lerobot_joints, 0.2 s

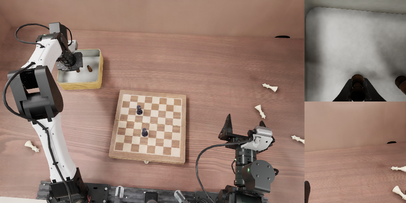R joints -8 0 1 -2 -3 3, 245 -281 188, 99 -12 -4, -12 -99 -7, 96. L joints 13 137 114 -52 1 3, 509 376 30, 23 5 -97, 20 -98 0, 13. Camera 2 -6 809, 42 3 -90, 7 -100 0
{"right_j1.pos": -8.3, "right_j2.pos": 0.3, "right_j3.pos": 0.8, "right_j4.pos": -2.3, "right_j5.pos": -2.9, "right_j6.pos": 2.7, "right_grip.pos": 100, "left_j1.pos": 12.8, "left_j2.pos": 137.5, "left_j3.pos": 113.7, "left_j4.pos": -52.2, "left_j5.pos": 1.0, "left_j6.pos": 2.8, "left_grip.pos": 13}

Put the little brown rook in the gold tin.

{"right_j1.pos": -8.3, "right_j2.pos": 0.3, "right_j3.pos": 0.8, "right_j4.pos": -2.3, "right_j5.pos": -2.9, "right_j6.pos": 2.7, "right_grip.pos": 100, "left_j1.pos": 12.8, "left_j2.pos": 137.6, "left_j3.pos": 113.5, "left_j4.pos": -52.1, "left_j5.pos": 1.1, "left_j6.pos": 3.5, "left_grip.pos": 8}
